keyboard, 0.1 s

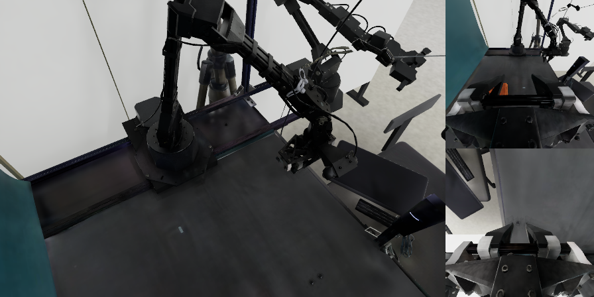R 207 649 429, -1 100 0, -86 -1 -51, 28. L 197 416 -83, -48 21 85, 87 -2 49, 66. Camera 689, 0 80 60, 100 0 0

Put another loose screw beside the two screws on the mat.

-
